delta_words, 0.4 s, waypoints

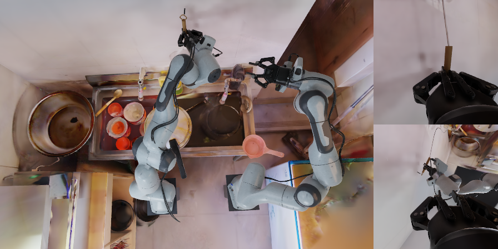R 220 1044 506, -96 4 29, -27 30 -92, 39. L -73 1116 754, -40 31 86, -91 -5 -40, 10. Camera 1794, -5 97 24, 100 6 0

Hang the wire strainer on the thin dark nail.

R right 0 open 1 L right 8 down 2 away 29 tipaway 1 cw 1 close 10
